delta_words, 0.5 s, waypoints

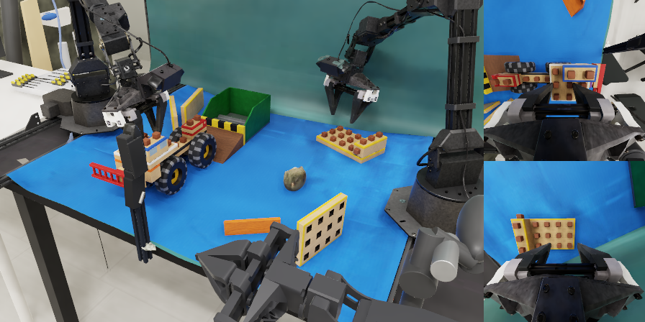R 275 472 1046, -20 97 -15, -60 0 80, 59. L -195 410 788, 23 97 -10, -47 2 -88, 45. Camera 546, 0 51 86, 100 0 0

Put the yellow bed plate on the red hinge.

R tipaway 0 open 1 L left 1 down 6 away 1 tipaway 0 close 45
